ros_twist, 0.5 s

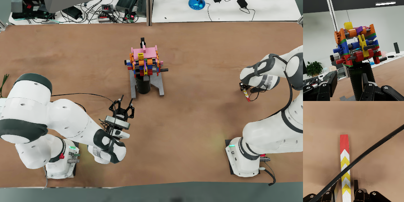R 401 -624 13, 0 0 -100, -22 98 1, 32. L 247 135 214, 92 -35 15, -31 -92 -26, 45. Camera -177 3 1172, 39 0 -92, -1 -100 0

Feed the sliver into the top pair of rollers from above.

right_twist: {linear: {x: -0.001, y: -0.001, z: 0.004}, angular: {x: 0.00, y: 0.00, z: 0.00}}
right_gripper: {position: 0.000}
left_twist: {linear: {x: 0.000, y: 0.000, z: 0.000}, angular: {x: 0.00, y: 0.00, z: 0.00}}
left_gripper: {position: 0.045}
